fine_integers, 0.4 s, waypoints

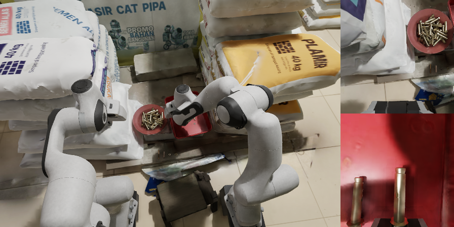R 500 -32 134, -1 3 -100, -22 97 3, 14. L 302 322 473, 5 0 -100, -3 -100 0, 17. Camera -152 43 1302, 50 -1 -87, -5 -100 -2
49988,-3165,13404,3533,-31106,-442,1429,30186,32150,47282,31391,-517,853,1731

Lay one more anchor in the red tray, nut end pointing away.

51188,-2816,12292,3341,-31243,-90,822,30191,32151,47258,31322,-577,862,1803
